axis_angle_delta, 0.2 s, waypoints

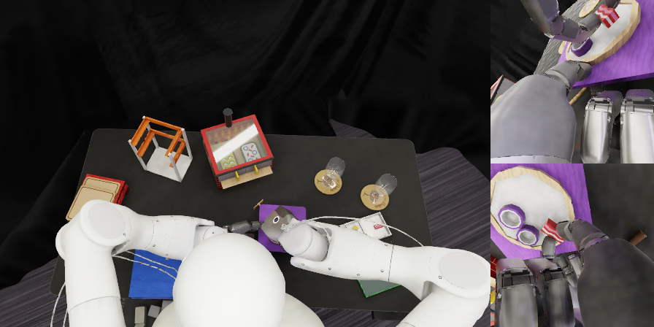R 372 -91 109, 9 -17 -98, -87 -50 0, 10, tips -44 -89 194, -43 -105 193, -28 -76 99, -8 -78 93, 10 -84 81. L 407 -51 77, 25 -97 -7, -7 6 -100, 4, tips -37 93 193, -37 104 193, -19 77 101, 2 79 94, 20 86 84. Camera 63 -15 1165, 46 2 -89, 4 -100 -1

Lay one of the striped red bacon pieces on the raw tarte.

right position: 0.0 0.0 -0.7; rotation: -0.13 -0.95 0.29 0.1; gripper: 0.0
left position: 0.0 0.0 0.0; rotation: 0.40 -0.91 -0.04 0.1; gripper: 0.0; thumb: 0.0 -0.1 0.0; index: 0.0 0.1 0.0
